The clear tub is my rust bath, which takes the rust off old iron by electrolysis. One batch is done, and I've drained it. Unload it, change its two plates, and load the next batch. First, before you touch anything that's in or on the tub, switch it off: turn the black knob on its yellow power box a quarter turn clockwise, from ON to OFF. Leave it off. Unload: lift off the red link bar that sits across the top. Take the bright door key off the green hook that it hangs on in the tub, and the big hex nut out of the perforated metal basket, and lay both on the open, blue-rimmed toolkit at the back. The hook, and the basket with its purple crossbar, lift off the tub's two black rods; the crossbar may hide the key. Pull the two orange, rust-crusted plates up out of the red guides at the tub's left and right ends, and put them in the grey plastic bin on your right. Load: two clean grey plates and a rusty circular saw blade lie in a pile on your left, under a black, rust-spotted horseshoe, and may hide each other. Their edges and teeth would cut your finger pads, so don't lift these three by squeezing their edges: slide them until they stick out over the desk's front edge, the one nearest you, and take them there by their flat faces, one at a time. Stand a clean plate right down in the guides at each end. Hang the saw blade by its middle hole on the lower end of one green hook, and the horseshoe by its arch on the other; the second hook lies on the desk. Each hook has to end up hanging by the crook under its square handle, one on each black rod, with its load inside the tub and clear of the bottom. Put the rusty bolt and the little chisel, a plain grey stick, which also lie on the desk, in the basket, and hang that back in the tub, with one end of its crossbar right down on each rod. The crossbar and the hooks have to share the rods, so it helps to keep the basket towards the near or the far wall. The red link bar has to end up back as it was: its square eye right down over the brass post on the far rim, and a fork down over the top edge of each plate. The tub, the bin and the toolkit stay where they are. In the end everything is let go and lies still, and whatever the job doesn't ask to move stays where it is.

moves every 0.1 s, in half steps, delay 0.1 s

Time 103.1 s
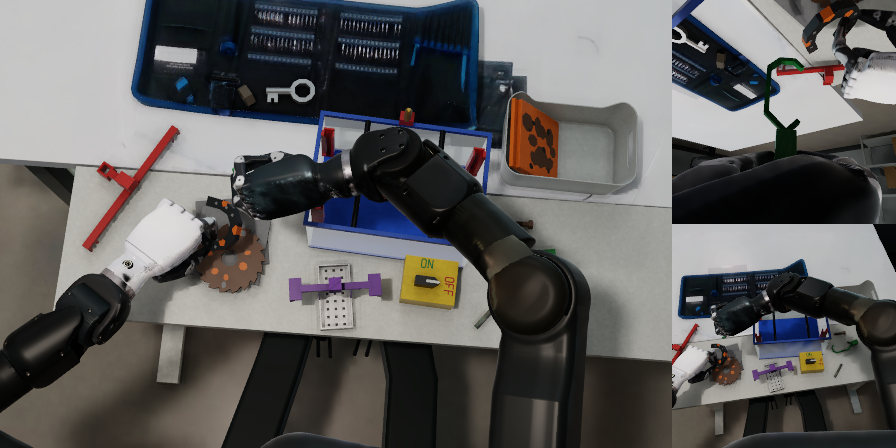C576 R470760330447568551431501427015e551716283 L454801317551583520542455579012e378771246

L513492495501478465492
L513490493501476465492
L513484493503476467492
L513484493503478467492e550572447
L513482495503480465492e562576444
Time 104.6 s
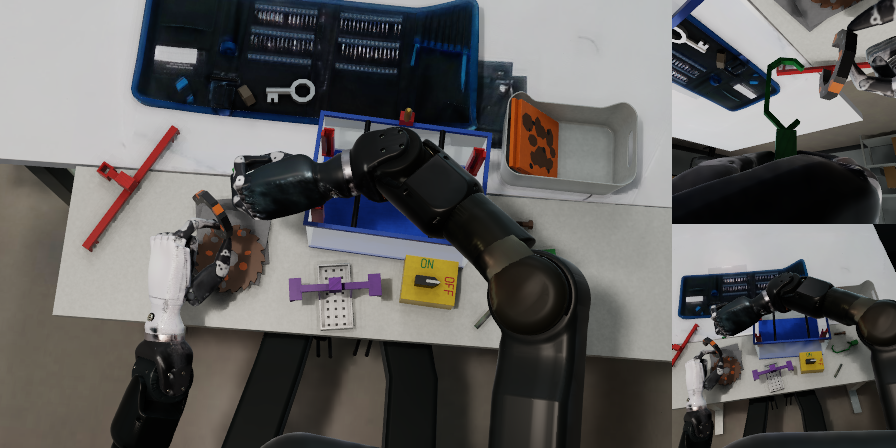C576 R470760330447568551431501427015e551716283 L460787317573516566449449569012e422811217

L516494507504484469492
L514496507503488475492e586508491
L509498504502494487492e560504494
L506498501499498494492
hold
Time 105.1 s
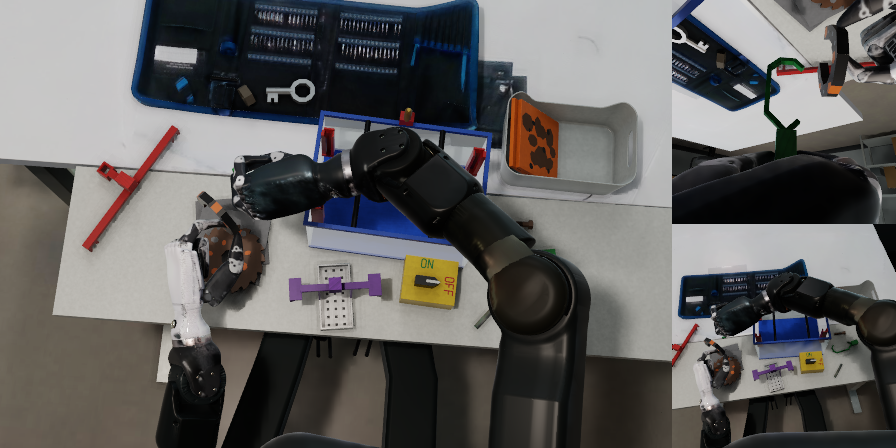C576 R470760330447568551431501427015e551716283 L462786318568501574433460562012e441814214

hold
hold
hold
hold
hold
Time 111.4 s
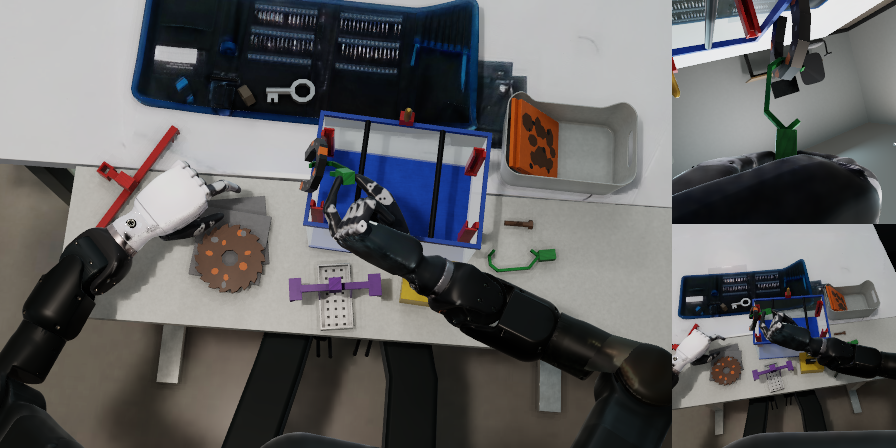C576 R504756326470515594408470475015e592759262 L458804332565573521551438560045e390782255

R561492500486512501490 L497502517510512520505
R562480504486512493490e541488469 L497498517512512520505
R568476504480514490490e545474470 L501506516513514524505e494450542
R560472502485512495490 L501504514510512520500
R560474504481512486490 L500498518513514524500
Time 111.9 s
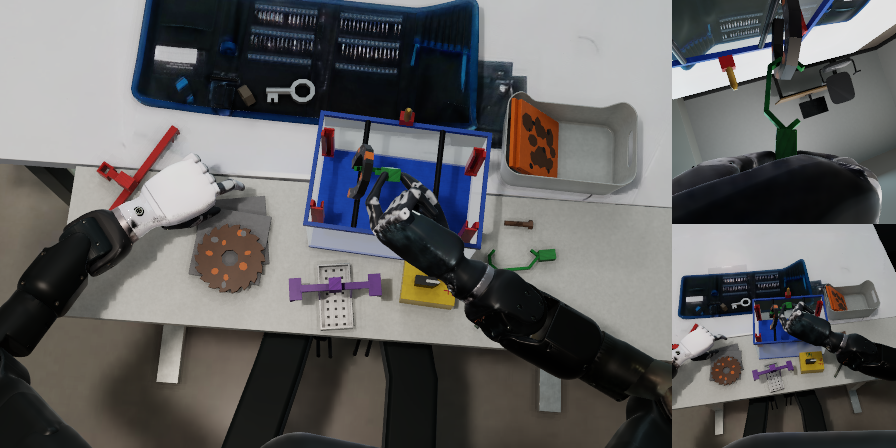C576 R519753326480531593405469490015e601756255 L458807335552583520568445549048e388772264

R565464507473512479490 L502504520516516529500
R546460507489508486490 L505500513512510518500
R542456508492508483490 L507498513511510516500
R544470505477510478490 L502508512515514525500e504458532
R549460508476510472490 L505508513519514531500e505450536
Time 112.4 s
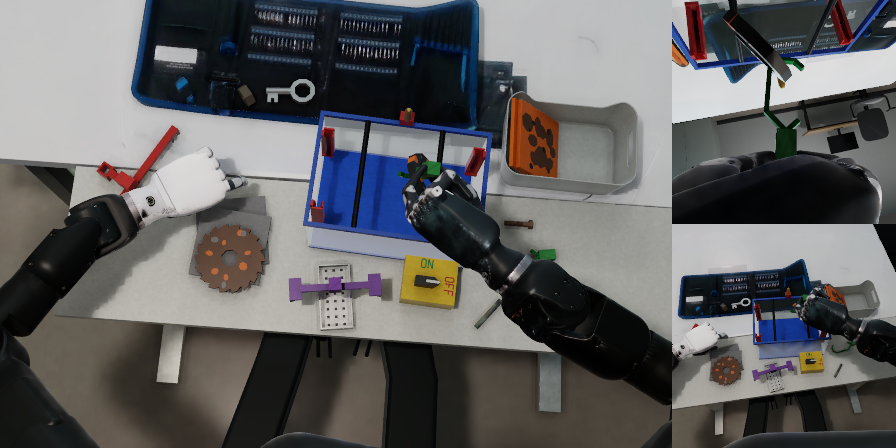C576 R531749327493553585402481503015e608742253 L458810338537590524582456536048e390766270

R545452511482510473490 L504498518521512532500
R531460512492508481490 L507492513514508518500
R526470509496504489490 L506498507509506514500
R526486505494504493490e506448491 L501504506509506516500e504468520
R528488507496504493490e506446489 L502502502509506514500e504464520
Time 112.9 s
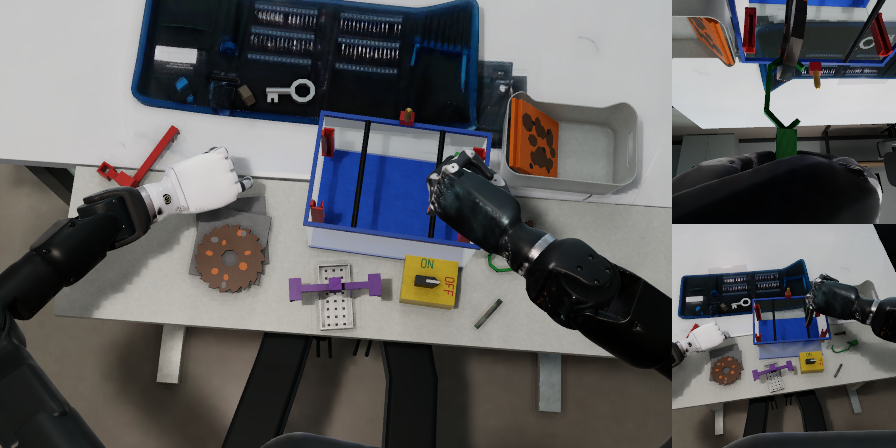C576 R538743327506565576400497509015e609726253 L458812341520592533592471525048e391760275

R524482507499504494490 L503492505508506511500
R522482508499504496490 L504492507508504509500
R515490503 L501498504506502507500
R509494502e499466494 L502504502509504516500e507478515
R504498501e497464495 L503508505516508529500e510474520
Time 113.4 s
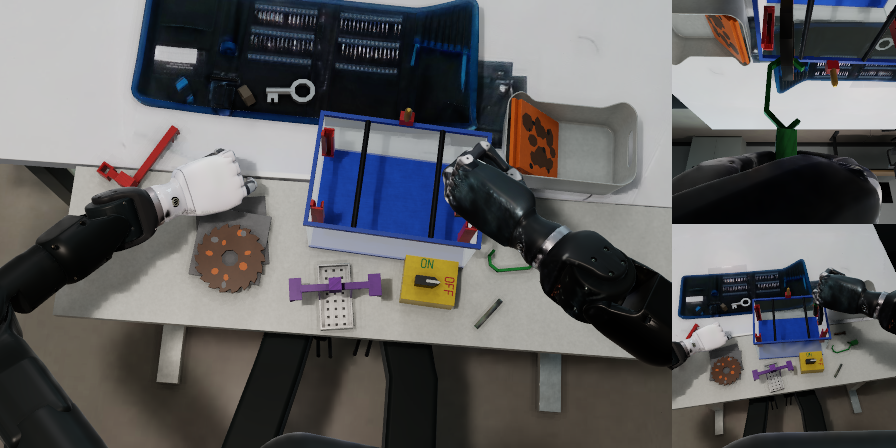C576 R542742328509567574401501511015e610719252 L458813341513592538595478522048e392755278

R505490503 L506502507521510532500
R502488502 L508498509523506530500
R502494502 L508500500512504518500
R502496502 L511500494
R500496502 L504498499
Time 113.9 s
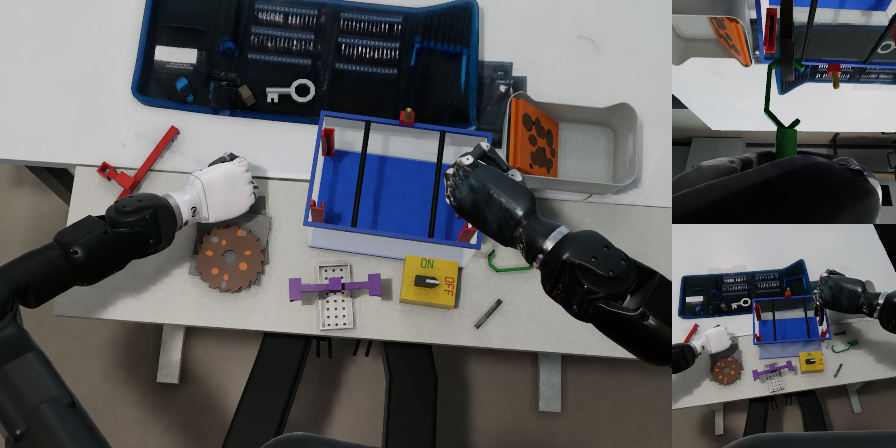C576 R543742328510566574401502511015e610715251 L458814342494587550599498516048e393752281

R502496502
R502494502
R500496502
R502496502
R502496502
hold
hold
R502496502
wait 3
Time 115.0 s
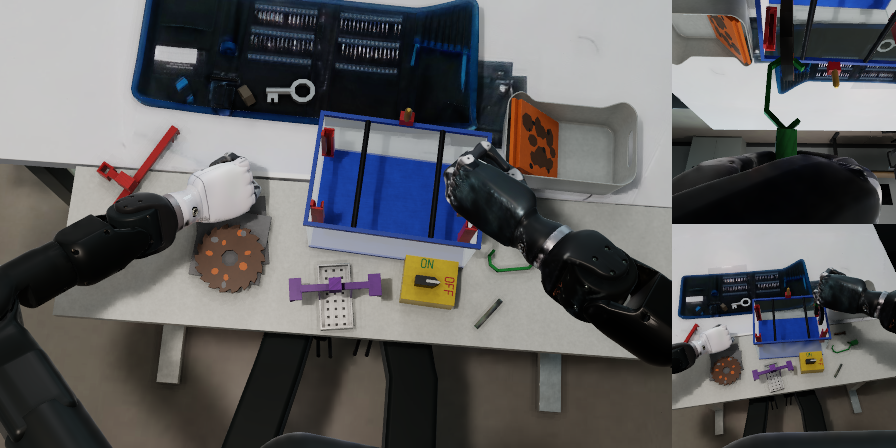C576 R543741328510566574401501512015e610715251 L458814342494586550599498516048e394752281

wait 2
L502518500
L502536502
L502540500
L501540494
L500528488
L500518482
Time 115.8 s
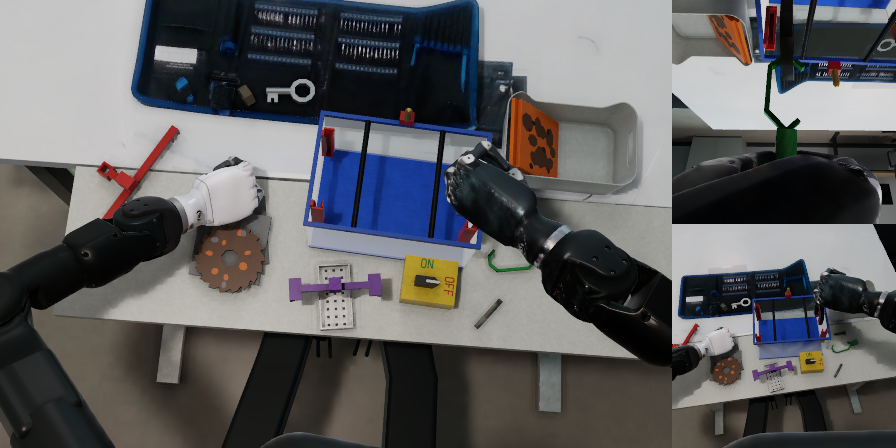C576 R543741328510566574401501512015e610715251 L459820343494586551599498516048e395755281

L498518472
L497516464
L494516460
L492516459
L490516459
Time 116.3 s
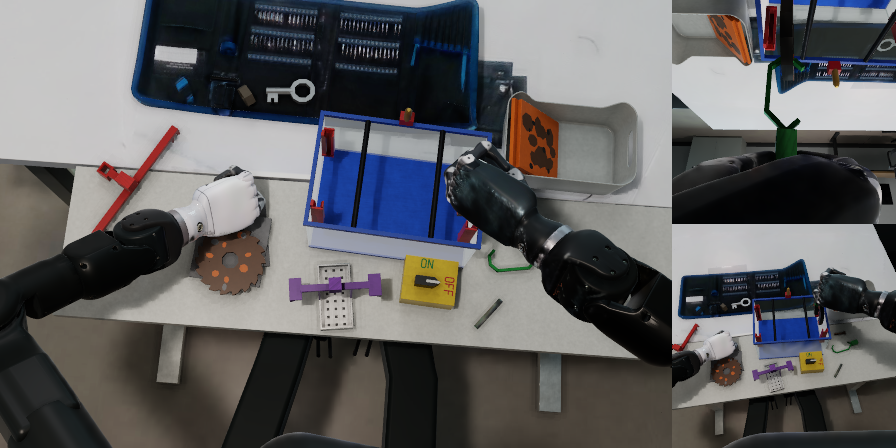C576 R543741328510566574401501512015e610715251 L459820339495585553599496516048e393756279

L489518457
L489518457
L489518457
L489520457495500503500
L489520455495500503500
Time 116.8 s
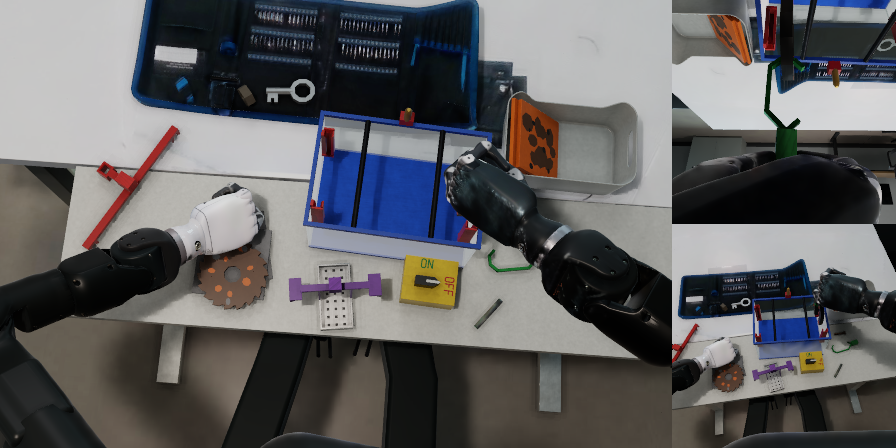C576 R543741328510566574401501512015e610715251 L459819332495584553599496516048e390756276

L488520453495500503500
L488520453493500504500
L487522456493500504500
L487522456493500504500
L488522453493500504500
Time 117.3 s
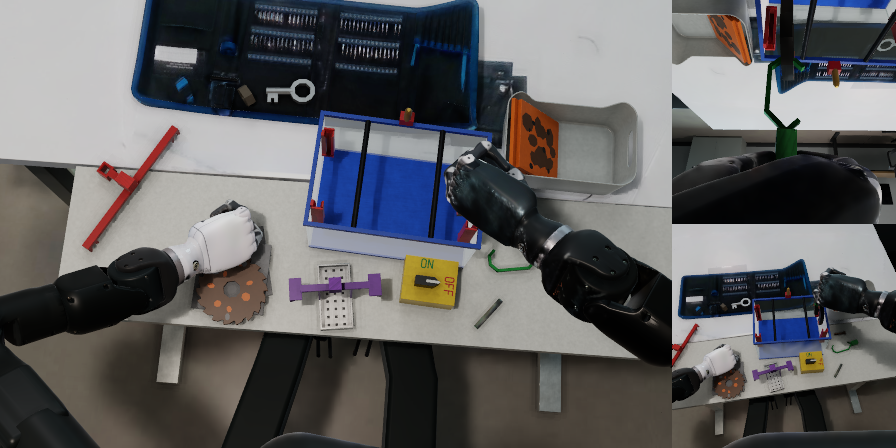C576 R543741328510566574401501512015e610715251 L459819326495584554599496516048e387756273

L488522451493500504500
L488522451493500504500
L486524452493500504500e484518473
L487524456493500504500e484518473
L487524458490500502500
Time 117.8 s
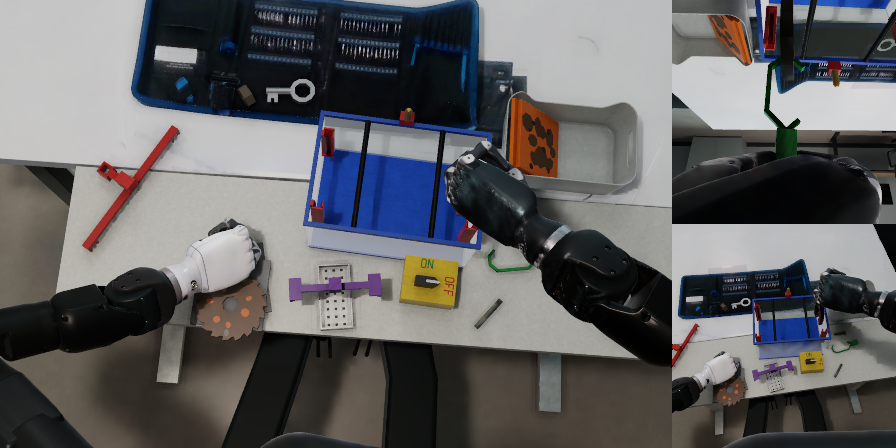C576 R543741328510566574401501512015e610715251 L458819319496584555599495515048e385757270

L488524462491500504500
L488524470493500504500
L490524469493500504500
L489524467491500504500
L487524466491500506500e492516479
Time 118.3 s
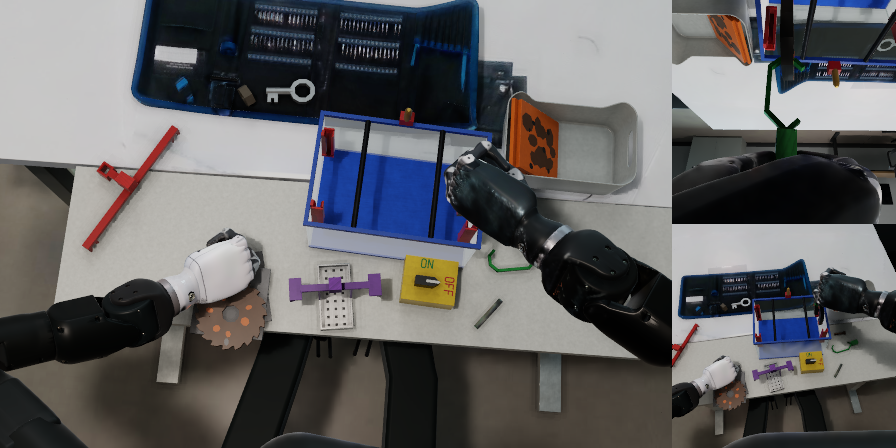C576 R543741328510566574401501512015e610715251 L458819315496584555599494515048e383758268

L487526466491500506500e491518477
L490526469493500504500
L491526475491500504500
L491526477491500504500
L492524479491500504500
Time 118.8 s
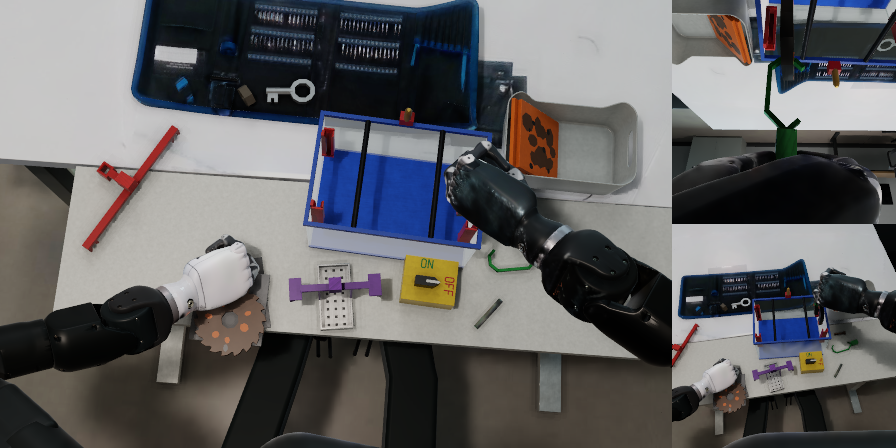C576 R543741328510566574401501512015e610715251 L458819313496584555599495515048e382760265

L492524479491500504500
L492524479491500504500
L492524479491500504500
L492526479491500504500
R500524500500504498490 L492514489491500504500
R500546500500510498490 L492500500491500504500
R500570498498514498490 L492474502493500504500
R492584491496512499490 L495448503
R492588491496512499490 L494442499489494496500
R490588492496512499490 L493446497478486492500
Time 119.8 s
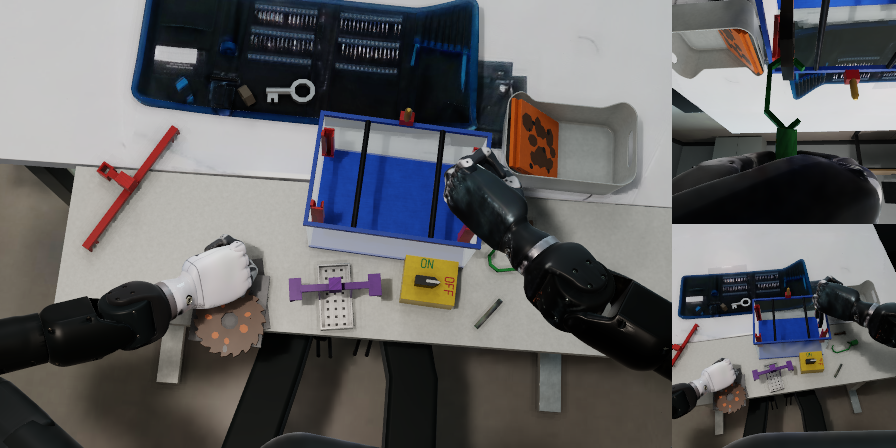C576 R545751330520565574403502524015e609721253 L458815311495588547599497516048e381756266

R490586492496512499490 L488464492474482491500
R488584492496510499490 L490474492475480489500
R490572492496506501490 L487484484475478487496
R490560492 L486488480474476485500
R495548495 L483492477476474484500
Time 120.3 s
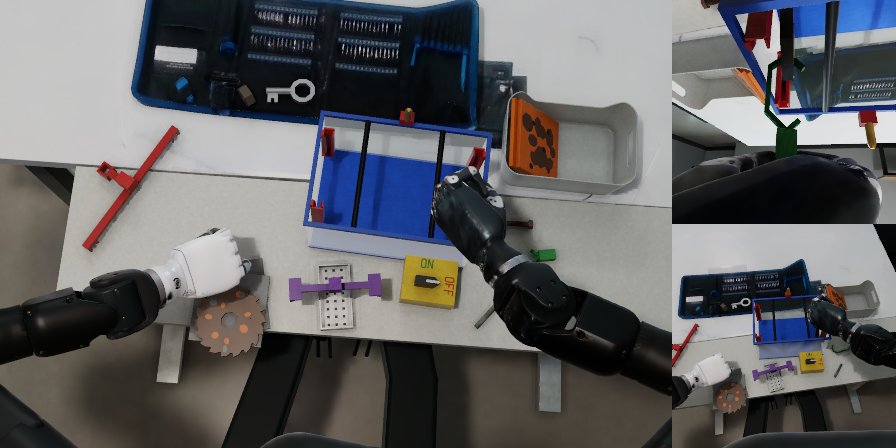C576 R544768329527565571406504533015e606733257 L456807308499597524594492533048e379750266

R495544497 L480498471476474484500
R487532498 L481502465476474482500e477508460
R475522499 L481502465480472482500e476512454
R467510501 L479508459479470480500
R466504503e479524517 L479510455479470480500
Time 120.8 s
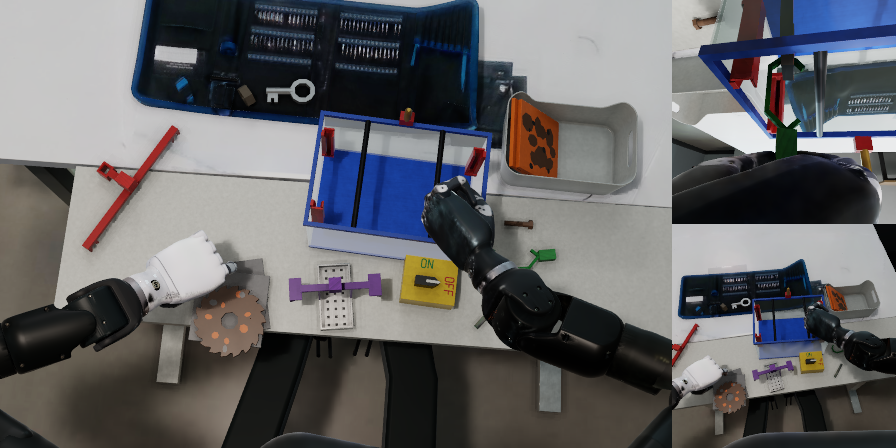C576 R541775329527566570406504533015e604738258 L453805302512599506581487556048e375750258

R466504503e479526515 L477510458481470479495
R467510501 L479510457483472479495
R479520498 L479512455483470479500e479516437
R489522498 L479512455483470477500e482522430
R498526498 L482516453485470475500
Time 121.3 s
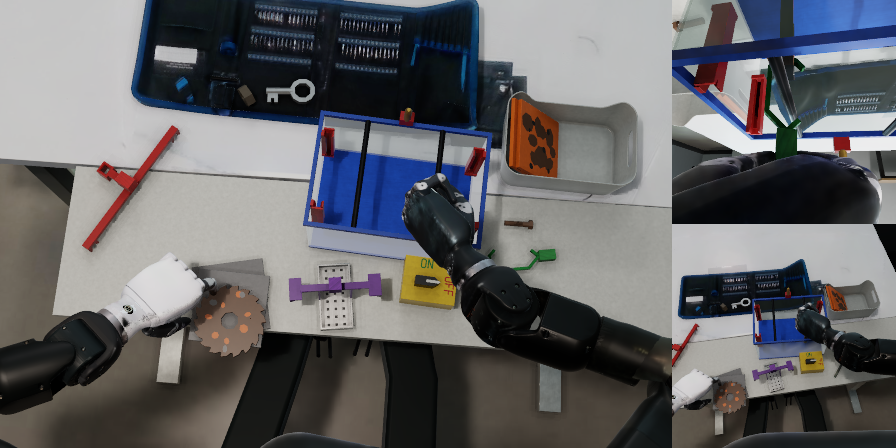C576 R535776330526565571405503532015e600742261 L449806293531595499561481577046e370751247

R500526498 L480520453485470477500
R499518496 L482518453485470477495
R497510496 L485516456485470477495e491522428
R497506496498500500522 L487518458485470475500e496528423
R498506498498500500522 L489518457486468472500
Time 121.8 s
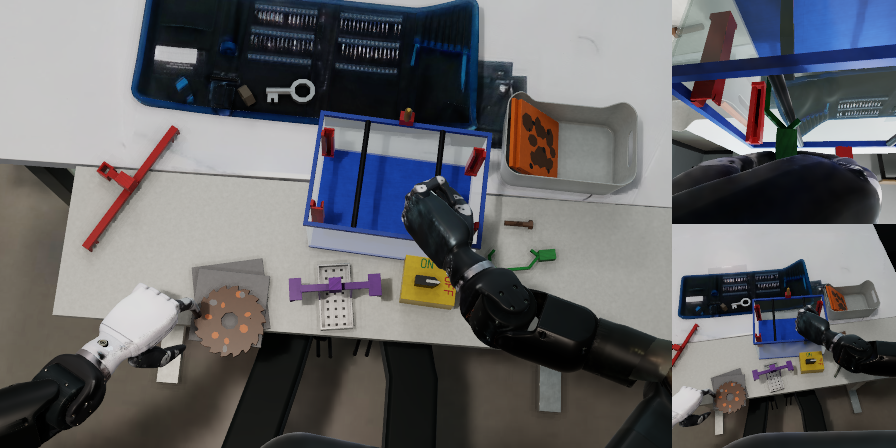C576 R536779330527565571406503533016e600744261 L446807285551586500535478591042e367754232

R498506498498500500513 L489518457487470474500
R498506498498500500505 L490516461486472472500
R497506496 L493514465488470472495
R497506496e499514496 L492514469488470474495e514532421
R497506496e499514496 L496514470486472472500e518534421
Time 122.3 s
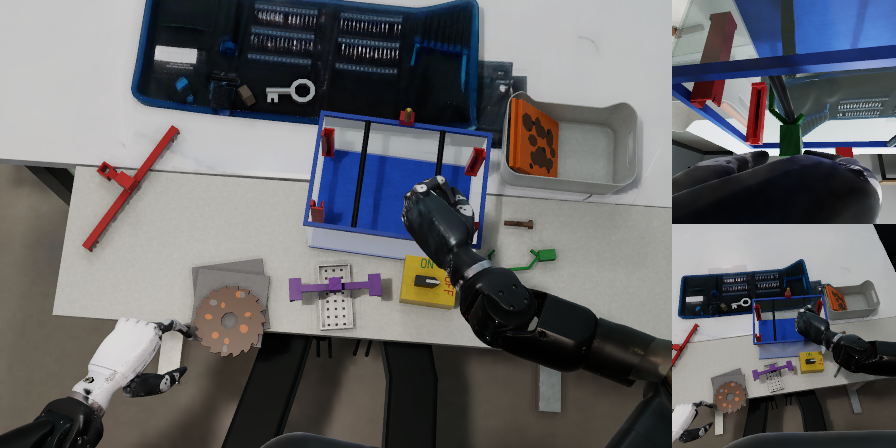C576 R536779330526566571406503533027e600744261 L444809277570571509507481598039e368760217

R497508496 L496514472486470470500
R497506496 L497512476488470470500
R497506496 L499510478488472472500
R497506496 L500510480486472472495
R497506496 L501508484486472470495
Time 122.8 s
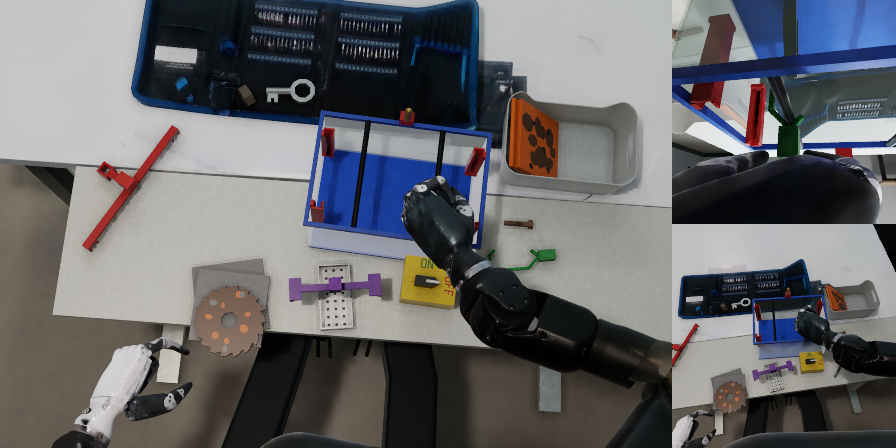C576 R535779330526566570406502533027e600745261 L444811272582553520480493598036e373767202

R497506496 L501508485486474470500
R497506496 L502508487486474472500
R497506496 L502508489486474472500
R497506496 L504506491486474470500
R498504498 L503506493484476471500
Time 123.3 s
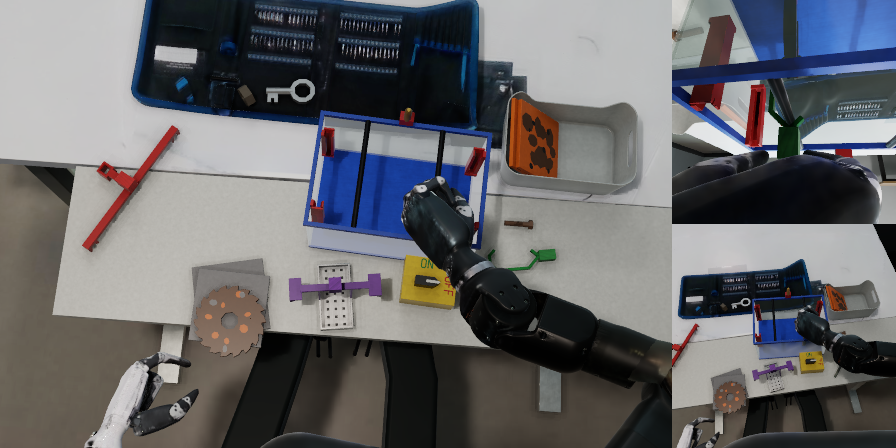C576 R535779330526566570406502533027e600745261 L446813269588534533461513591033e379773192

L505506495482476471500e519514482
L504506497482476473495
L509504496482480473495
L510502498482480471500
L508504498480480471500
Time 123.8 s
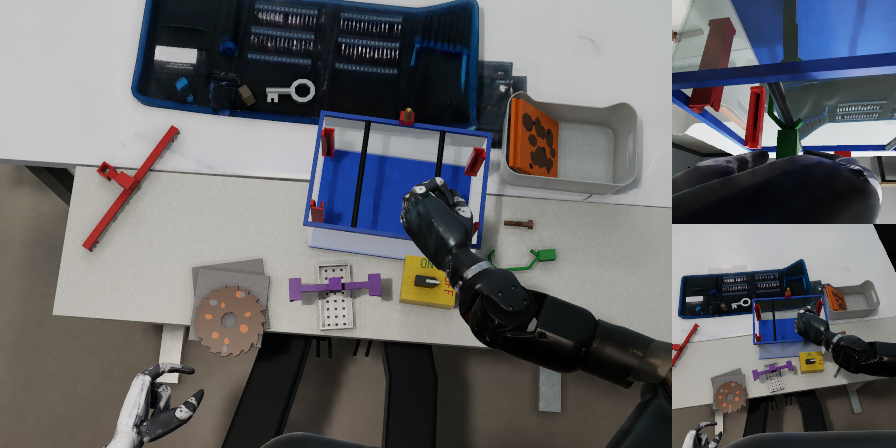C576 R535780329526566570405503532027e600746261 L447815268587518546451539578029e384777187

L506504501480480471500e507510503
L505502503480480473500e500508510
L509504502478486474500
L509500504478486472500
L507502507478486474500
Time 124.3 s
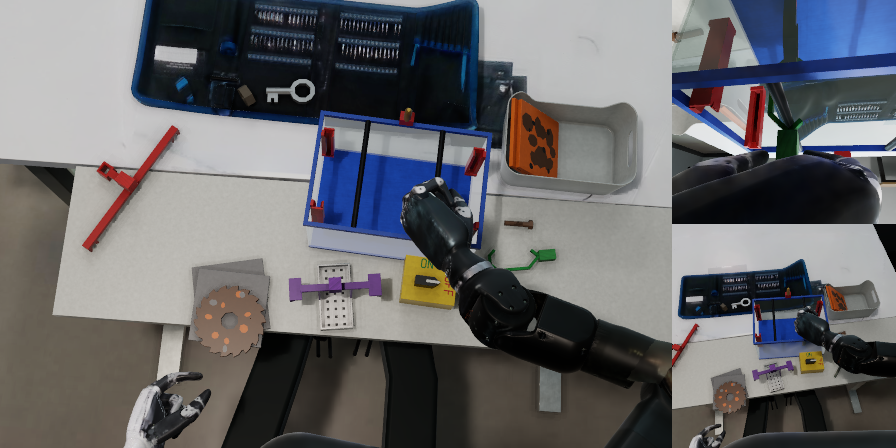C576 R535780329526566570405503532027e600746261 L450816267582507557454566559029e386780187

L506502509478486474500e495508524
L506502509476486474500e486504531
L508502509475490477500
L506502509475492477500
L504502509475492477500
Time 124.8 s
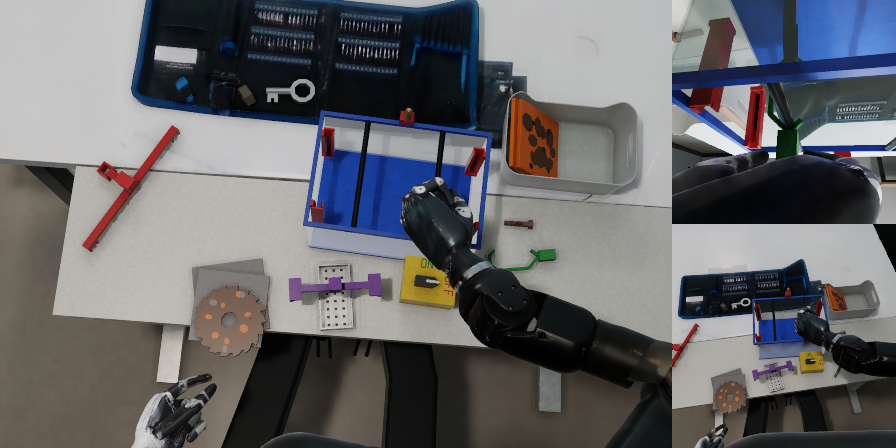C576 R535780329526566570405503532027e600746261 L452818267575501566467587536029e386782191

L502502512475492477500
L503502514475492477500
L498500511487496488500e483494528
L493500507e488492519
L496502501
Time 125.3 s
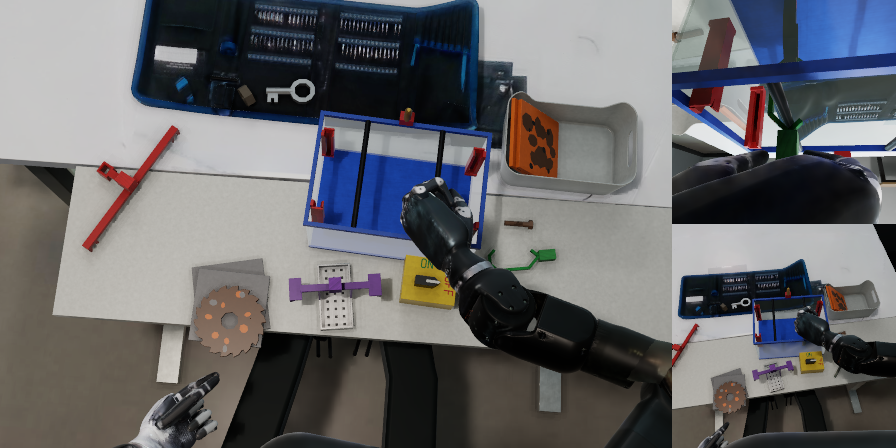C576 R535780329526566570405503532027e600746261 L454818269572500570483597518029e384782197

hold
L501502504488498490500
L502506508475496479500
L501506514476496481500
L498504519481498486500
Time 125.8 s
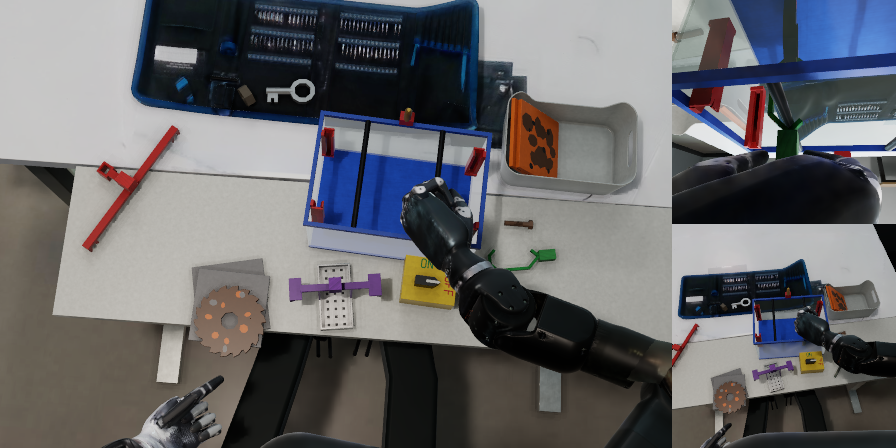C576 R535780329526566570405503532027e600746261 L455819268571501570493600505029e382781200

L500504518483498487500
L497504515493498493500
L498500509
hold
hold
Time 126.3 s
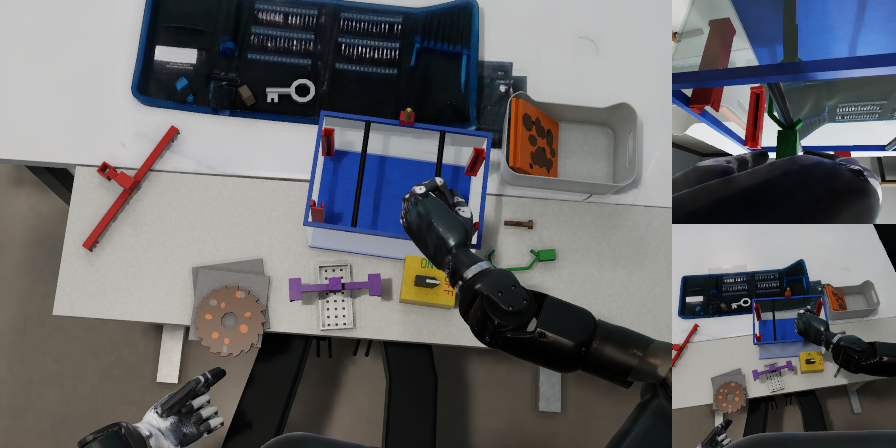C576 R535780329526566570405503532027e600745261 L455820271570502571500600496029e381781205

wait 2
R500476500
R500452500
R504440501497506507500
R509438502493512516500
R516460499486516523500
R522476496485518526500
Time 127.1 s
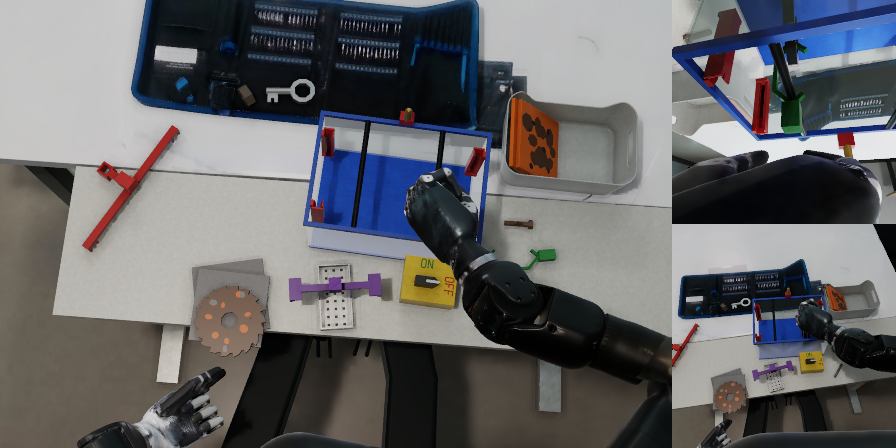C576 R536772329525573563408499538027e601741261 L455820271570503571500600496029e381781205

R531494494483522526500
R535504491483522526500
R543516489481522526500
R548524486479522527500e524536467
R552530487479524527500e525544460
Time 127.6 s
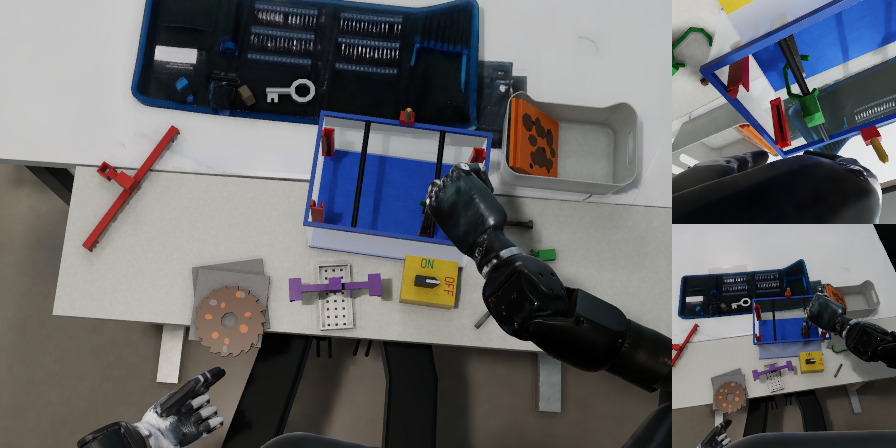C576 R542771327516587547417486554027e604742257 L455820271570503571500600496029e381781205

R554542483479522527500
R558548482477524527505
R562548483479526527505
R562548485481526524500
R564552485479526525500e515542454
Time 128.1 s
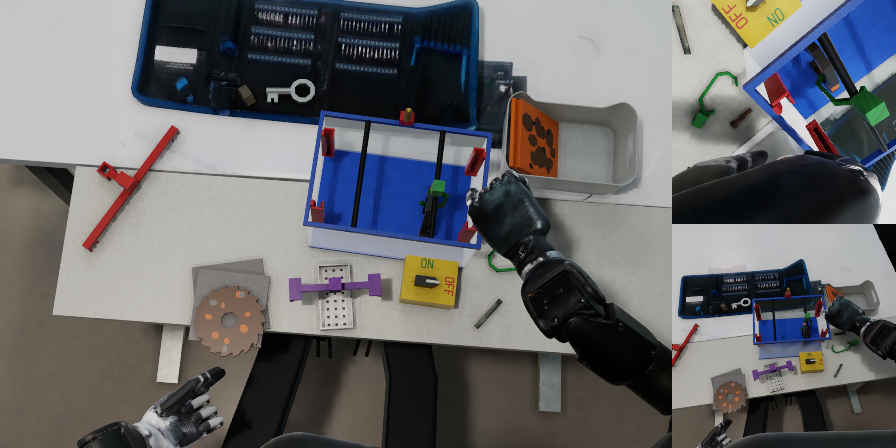C576 R553780322501596528433480571029e609750248 L455820271570503571500600496028e381781205

R562554485479526525500e512544457
R558562482477524525500
R555564480477524525500
R556556484479526525500
R552556487478526523500
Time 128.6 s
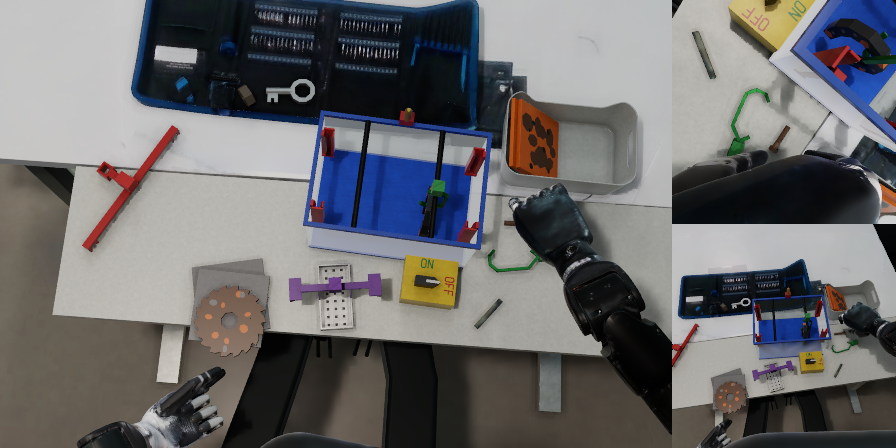C576 R566792319483598512454482587029e612758239 L455820271570503571500600496028e381781205

R549556488480526522500e497534474
R541552490481524524500e494536479
R530552488481522524500
R519536492487514515500
R513528495488514513500
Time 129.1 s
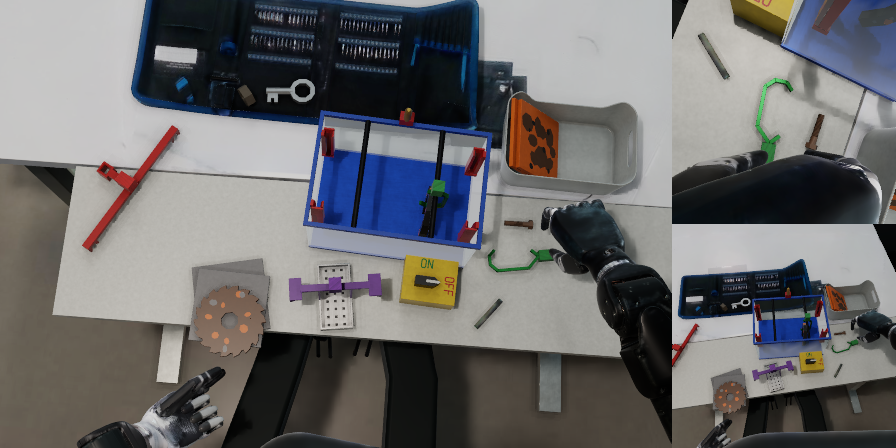C576 R577803317466594501475490596029e612764234 L455820271570503571500600496028e381781205

R511526496487514515500
R511526496489514515500
R510520498492512510500
R506516499494510509500
R504516499494510509500
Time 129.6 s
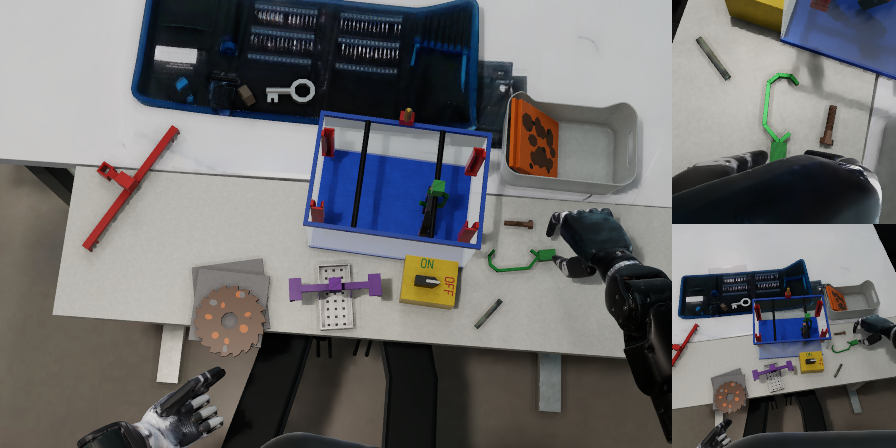C576 R579808317457590497485496599029e611766234 L455820271570503571500600496028e381781205

R506518499492510510500
R506516499492510510500
R506516499493510507500e488520500
R504512499495508505500e488518500
R498508500497504505500
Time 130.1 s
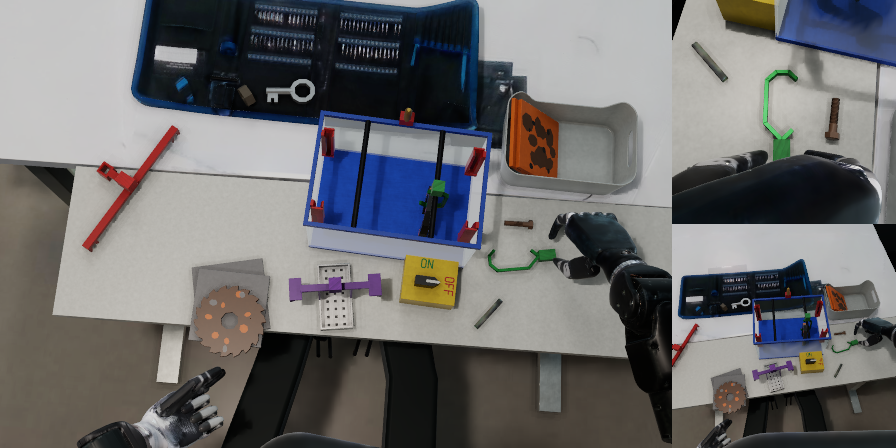C576 R580811317450587496492500600029e609769234 L455820271570503571500600496028e381781205

hold
hold
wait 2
R500512500
R500522500
R500526498
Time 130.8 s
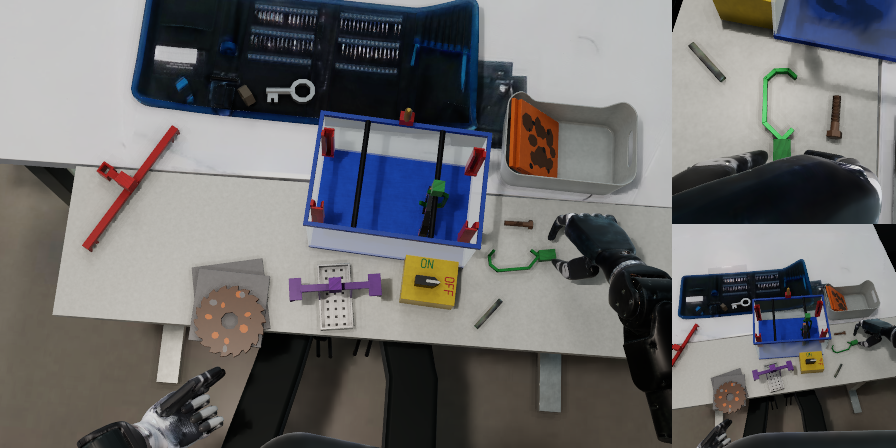C576 R581813317449586495494502600029e608770234 L455820271570503571500600496028e381781205

R500522498
R500520498
R498518500
R498518498
R498518498
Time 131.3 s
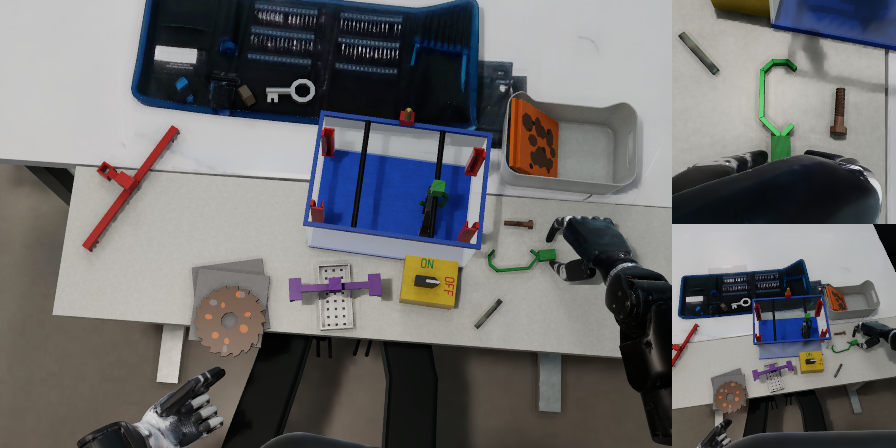C576 R581817317449586496494501600029e607772234 L455820271570503571500600496028e381781205

R500514498
R500508498500498500468
R500502500500498500468
R500502500500500498490
R500502500500500498489
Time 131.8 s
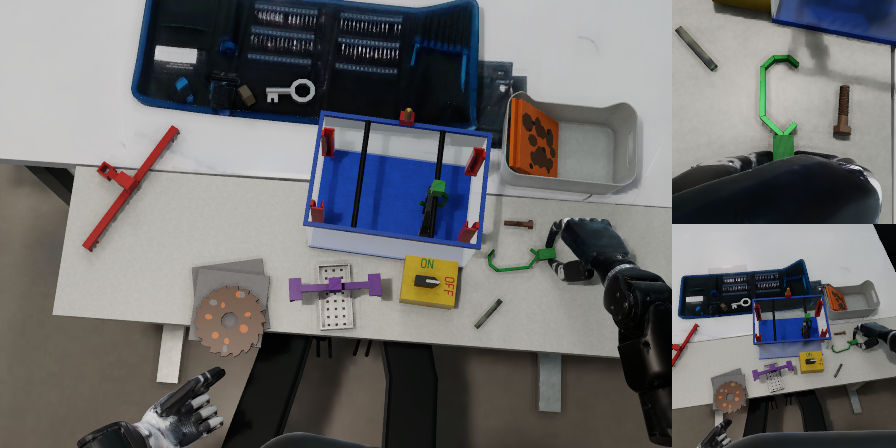C576 R581819317448586495493502600015e607773234 L455820271570503571500600496028e381781205

R498502500502500500489
hold
hold
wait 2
R502504498
hold
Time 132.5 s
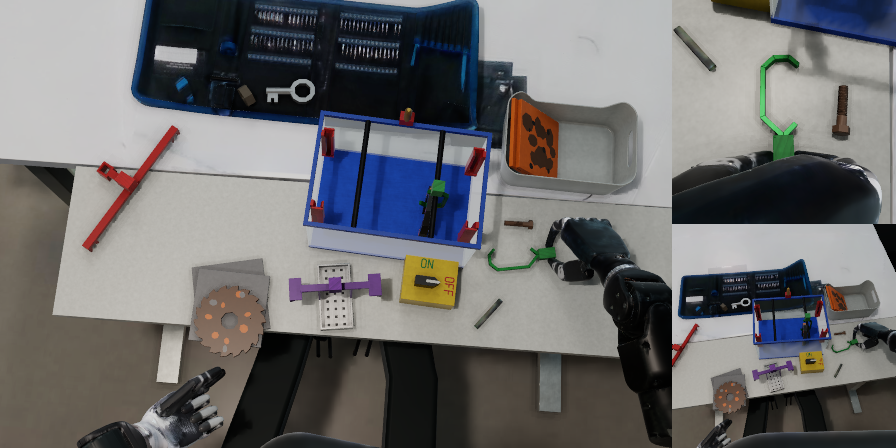C576 R581819317448586496494501600015e607773234 L455820271570503571500600496028e381781205

R500482498 L502500512
R500462498 L507500525
R500450498504492491490 L509500533
R504444499509488484490 L510498531
R504452499514482479490 L510498527
